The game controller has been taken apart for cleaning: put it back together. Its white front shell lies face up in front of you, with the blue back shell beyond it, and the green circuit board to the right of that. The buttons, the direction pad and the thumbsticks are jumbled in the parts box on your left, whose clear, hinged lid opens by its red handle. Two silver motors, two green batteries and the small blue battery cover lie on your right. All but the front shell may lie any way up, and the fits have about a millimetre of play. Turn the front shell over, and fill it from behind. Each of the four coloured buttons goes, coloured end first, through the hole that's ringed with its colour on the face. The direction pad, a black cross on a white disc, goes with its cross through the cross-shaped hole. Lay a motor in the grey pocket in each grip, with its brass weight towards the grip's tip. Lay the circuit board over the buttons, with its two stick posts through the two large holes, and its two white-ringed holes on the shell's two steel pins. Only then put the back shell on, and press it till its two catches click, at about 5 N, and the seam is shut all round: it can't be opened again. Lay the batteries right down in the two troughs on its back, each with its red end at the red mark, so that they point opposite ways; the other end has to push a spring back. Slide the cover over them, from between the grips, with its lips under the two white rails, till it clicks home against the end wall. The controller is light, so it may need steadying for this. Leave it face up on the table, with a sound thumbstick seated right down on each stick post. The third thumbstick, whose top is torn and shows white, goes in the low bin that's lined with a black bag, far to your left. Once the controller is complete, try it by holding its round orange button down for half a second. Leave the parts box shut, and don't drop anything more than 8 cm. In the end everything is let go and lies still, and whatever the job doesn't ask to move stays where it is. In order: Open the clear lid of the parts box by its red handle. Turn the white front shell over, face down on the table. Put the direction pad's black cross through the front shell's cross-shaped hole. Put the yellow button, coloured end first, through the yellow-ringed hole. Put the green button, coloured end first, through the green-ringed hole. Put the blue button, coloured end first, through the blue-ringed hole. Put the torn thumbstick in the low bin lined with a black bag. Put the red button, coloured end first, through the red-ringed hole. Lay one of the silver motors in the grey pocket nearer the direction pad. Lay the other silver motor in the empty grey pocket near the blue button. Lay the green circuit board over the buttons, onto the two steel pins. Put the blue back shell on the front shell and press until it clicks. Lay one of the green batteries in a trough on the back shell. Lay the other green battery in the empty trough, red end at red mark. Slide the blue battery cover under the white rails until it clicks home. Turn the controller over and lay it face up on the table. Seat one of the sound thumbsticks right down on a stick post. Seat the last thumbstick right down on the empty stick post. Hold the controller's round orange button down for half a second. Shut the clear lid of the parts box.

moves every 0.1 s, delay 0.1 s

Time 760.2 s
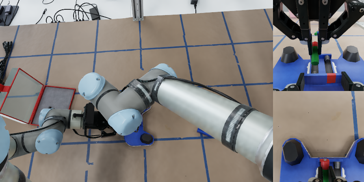C565 R485688307534594501504500400013 L475694304595531503503499400062

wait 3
R500503500
R500505501
R499508501
R499509501
R498509500
R498508500
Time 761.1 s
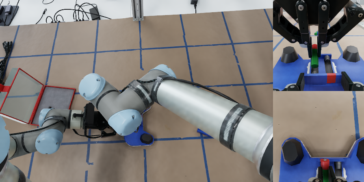C565 R485690307534594501504500400013 L475694304595531503503499400062

R498507500
R496506499500500503490
R495505499500500505490
R494504499500500506490
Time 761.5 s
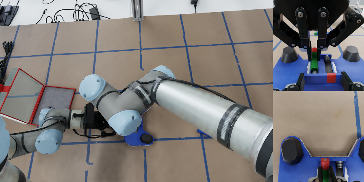C565 R485692307534594501503500400013 L475694304595531503503499400062

R494502500500500507490
R495500500500500506490
R496501500500500509490
R497501500500500511490
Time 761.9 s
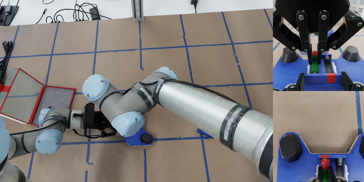C565 R484693307529596501503500400013 L475694304595531503503499400062

R498502500500500513490
R499502500500500515490
R499503500500500516490
R499503500500500515490
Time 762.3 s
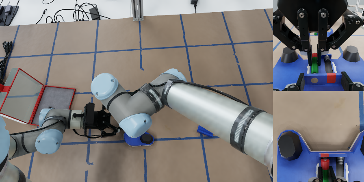C565 R483693307519598501503500400013 L475694304595531503503499400062

R499503500500500514490
R499502500500500513490
R499502500500500511490
R499502500500499509490
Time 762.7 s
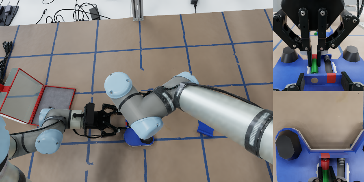C565 R483694307508600501503500400013 L475694304595531503503499400062

R500502500500499507490
R500502499500500505490
R500502499500500504490
R500502499500500503490
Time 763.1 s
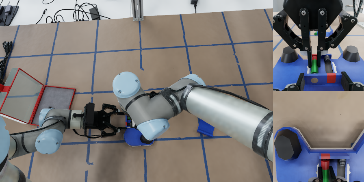C565 R483695307501600500504500400013 L475694304595531503503499400062

hold
hold
hold
hold
